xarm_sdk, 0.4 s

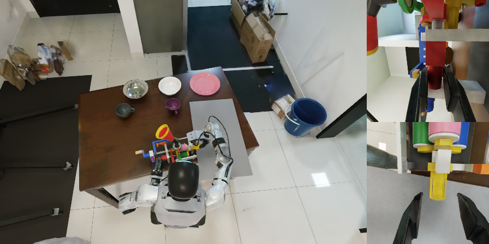R 349 -76 115, -11 34 -93, 95 30 0, 49. L 246 140 94, 99 -8 11, 12 5 -99, 19. Camera -181 -16 1235, 51 3 -86, 7 -100 0
right.set_servo_cartesian([349.3, -75.9, 114.8, -179.8, -21.1, 107.4])
right.set_gripper_position(515)
left.set_servo_cartesian([246.3, 140.1, 94.1, -83.4, 3.3, -94.3])
left.set_gripper_position(199)

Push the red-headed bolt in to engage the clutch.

right.set_servo_cartesian([349.2, -76.0, 114.7, -179.9, -21.1, 107.3])
right.set_gripper_position(519)
left.set_servo_cartesian([246.3, 140.1, 94.0, -83.5, 3.3, -94.3])
left.set_gripper_position(364)
